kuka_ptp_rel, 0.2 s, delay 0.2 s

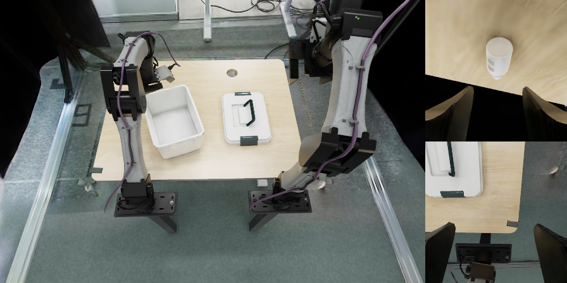R joints -11 86 110 -86 -6 -10, 281 -275 307, 47 1 -88, 0 -100 -1, 87. L joints 0 134 119 -76 -11 67, 438 295 70, -2 19 -98, -92 -39 -6, 55. Camera -199 8 838, 47 -1 -88, -2 -100 0

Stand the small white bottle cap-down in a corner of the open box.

L: PTP_REL {A1 0.01, A2 -0.14, A3 -0.35, A4 0.38, A5 -0.10, A6 0.05}
L: GRIP(55.4)
